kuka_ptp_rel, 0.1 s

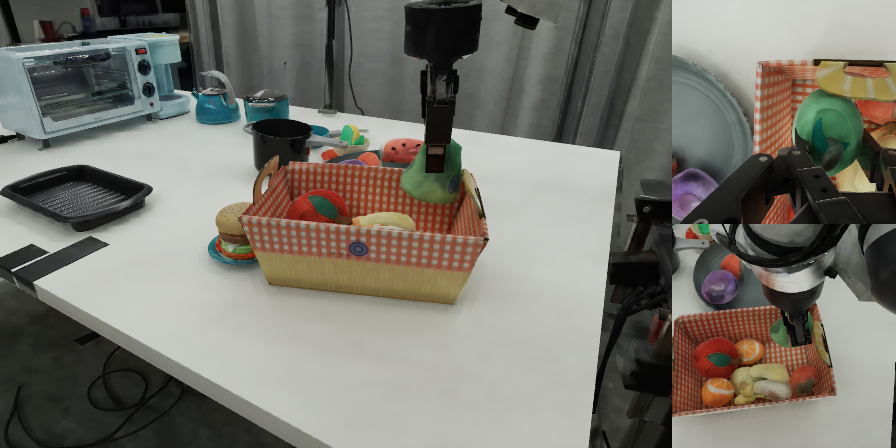R joints -6 8 9 -143 -13 149 1, 465 16 144, -2 -9 -100, -25 97 -9, 39. Camera 374 513 316, 35 -81 -47, -92 -40 -1

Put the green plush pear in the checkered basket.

PTP_REL {A1 0.33, A2 1.39, A3 -0.47, A4 0.27, A5 -0.56, A6 1.00, A7 0.50}
GRIP(0.3)
